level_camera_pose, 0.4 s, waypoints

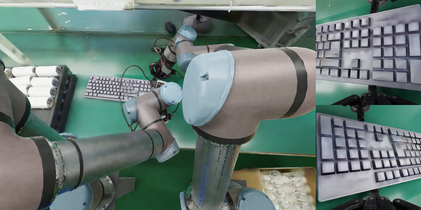R -43 737 481, -50 85 -15, -85 -45 28, 0. L -63 742 320, -32 92 24, 93 35 -9, 0. Camera 768, -3 91 40, 100 3 0
R489684370450585485415455528000 L484686330468592524593535491000

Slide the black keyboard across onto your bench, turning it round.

R489684369450585483415455527000 L485685330469592525594534492000
